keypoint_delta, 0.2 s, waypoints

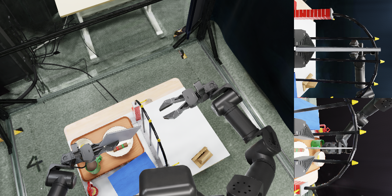R 57 1055 431, -88 26 -41, -42 0 91, 37. L -178 1156 324, 91 4 42, 42 -1 -91, 6. Camera 1359, -2 90 44, 100 2 0

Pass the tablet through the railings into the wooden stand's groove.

R488503495499499504503499495 L517500509499502504505502493
